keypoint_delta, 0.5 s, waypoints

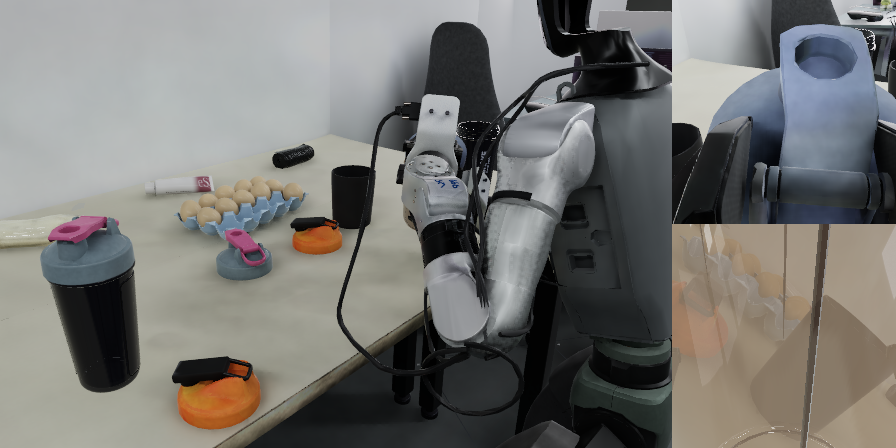R 140 322 907, -97 -10 24, 25 -62 74, 72. L 146 199 809, 20 -9 98, 98 9 -20, 42. Camera 411, 0 37 93, 100 0 0

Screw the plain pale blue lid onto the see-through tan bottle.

R500500500510475531489526470 L513528492424475513504487491
